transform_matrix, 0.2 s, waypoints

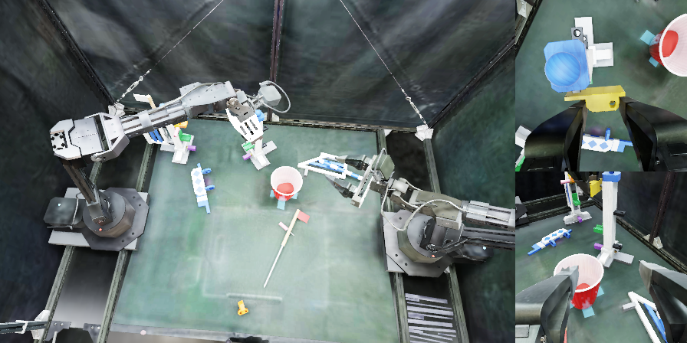R 145 -180 228, 44 87 -21, 89 -45 0, 60. L 245 64 218, 15 -21 -96, -82 -58 0, 29. Camera -229 14 984, 42 2 -91, 8 -100 1
right matrix: 0.093 0.891 0.444 0.145 0.185 -0.454 0.872 -0.180 0.978 0.001 -0.207 0.228; gripper: 0.060
left matrix: 0.556 -0.816 0.155 0.245 -0.788 -0.578 -0.213 0.064 0.263 -0.004 -0.965 0.218; gripper: 0.029

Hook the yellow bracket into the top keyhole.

right matrix: 0.093 0.891 0.444 0.145 0.183 -0.454 0.872 -0.180 0.979 0.000 -0.205 0.228; gripper: 0.061
left matrix: 0.553 -0.819 0.153 0.246 -0.791 -0.574 -0.211 0.062 0.260 -0.004 -0.966 0.218; gripper: 0.000
